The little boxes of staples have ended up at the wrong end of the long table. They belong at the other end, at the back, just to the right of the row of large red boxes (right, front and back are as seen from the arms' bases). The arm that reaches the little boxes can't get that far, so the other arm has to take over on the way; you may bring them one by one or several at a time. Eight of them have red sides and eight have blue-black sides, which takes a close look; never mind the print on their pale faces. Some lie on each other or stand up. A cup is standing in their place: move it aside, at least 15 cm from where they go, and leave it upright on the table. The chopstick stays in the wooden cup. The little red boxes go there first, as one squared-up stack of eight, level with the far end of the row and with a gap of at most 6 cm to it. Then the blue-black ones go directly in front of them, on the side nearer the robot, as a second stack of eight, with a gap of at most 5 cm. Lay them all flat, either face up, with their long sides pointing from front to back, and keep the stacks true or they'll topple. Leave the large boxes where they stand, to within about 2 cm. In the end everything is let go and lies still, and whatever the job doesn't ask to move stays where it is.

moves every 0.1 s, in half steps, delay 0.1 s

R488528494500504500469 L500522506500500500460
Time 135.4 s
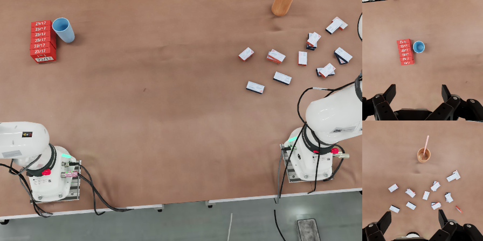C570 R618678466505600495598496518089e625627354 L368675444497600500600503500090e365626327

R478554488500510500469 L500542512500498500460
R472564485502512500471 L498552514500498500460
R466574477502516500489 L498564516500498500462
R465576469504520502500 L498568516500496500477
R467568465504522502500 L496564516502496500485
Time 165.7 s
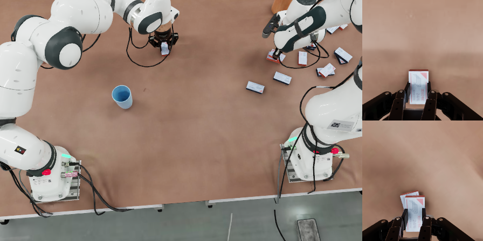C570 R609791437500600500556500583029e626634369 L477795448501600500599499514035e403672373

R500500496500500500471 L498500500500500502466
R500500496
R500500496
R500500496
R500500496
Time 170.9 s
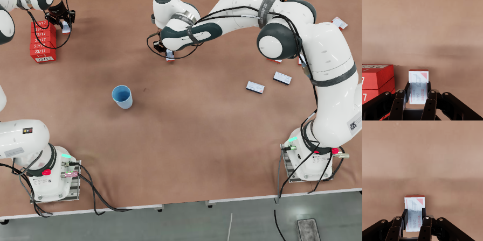C570 R482790439500600500599500514030e575672383 L357787474496600498599504513035e357657374

R478506510 L502518506504500490490
R484504508 L504520504504502492490
R486504506 L504520504504502492490
R486504506 L504522504502500492490
R486506504 L502520504502500492490
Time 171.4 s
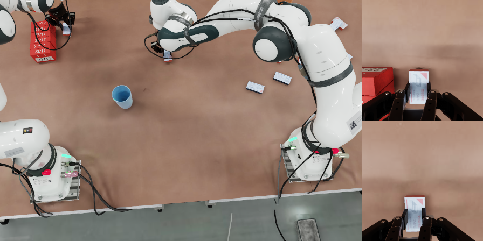C570 R480792439500600501599500513030e573675383 L356790474497600499599504513035e356659375

R486506504 L502518506504500492490
R486504504 L502512506504500492490
R486500506 L504506504504500492490
R488498506 L504502504504500492490
R488496506 L504500504504500492490
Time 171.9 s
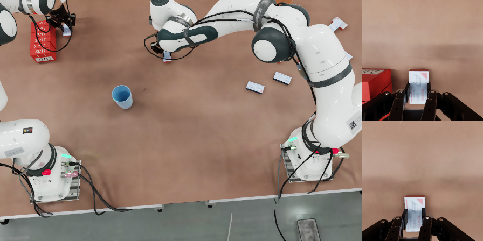C570 R479793439500600500599500513030e572677383 L356793474497600498599503513035e356660376

R490496504 L504500504504500492490
R490498504 L504500502502500492490
R492500502 L504500500502500494490
R496502502
hold
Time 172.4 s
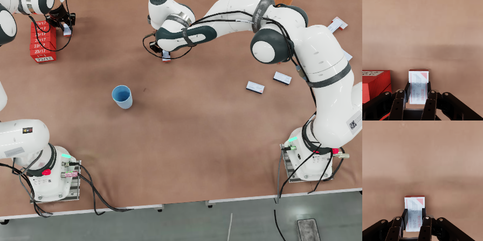C570 R478793440500600500599500513030e572678383 L356792475499600499599501513035e356660376

L504500496
L504500494
L504500494
L502500496
L502500496
L502500496
L502498496
L502498498
L502496498
L500496498
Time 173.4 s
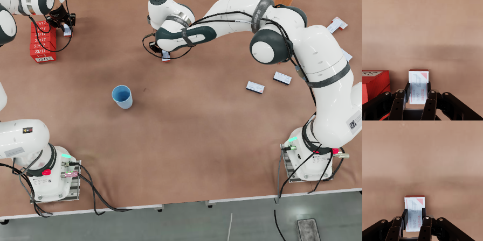C570 R478793440500600500599500512030e571679383 L357793475500600500599500513035e355660376

L500496498
L498496498
L498496498
L500496498
hold
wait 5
